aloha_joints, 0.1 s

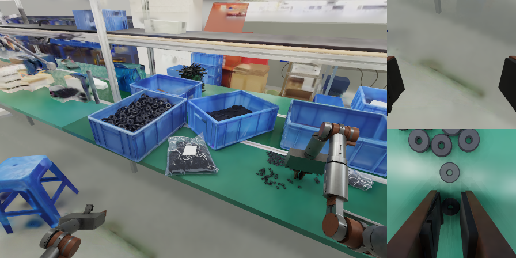R joints -51 82 123 -80 -13 106 -6, 743 -470 15, 19 -6 -98, -31 -95 0, 13. L joints -81 -90 91 -99 14 44 -21, 665 461 -161, 74 1 -67, 2 -100 0, 72. Torso joints 387. Base. Camera 144 2 633, 85 0 -53, 0 -100 0
[-1.421, -1.576, 1.590, -1.735, 0.241, 0.775, -0.360, 1.00, -0.891, 1.436, 2.146, -1.400, -0.231, 1.845, -0.111, 0.19, 0.387, 0.000, 0.000, 0.000]

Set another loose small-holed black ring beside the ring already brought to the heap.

[-1.421, -1.576, 1.590, -1.735, 0.241, 0.775, -0.360, 1.00, -0.890, 1.436, 2.146, -1.401, -0.231, 1.856, -0.112, 0.09, 0.387, 0.000, 0.000, 0.000]
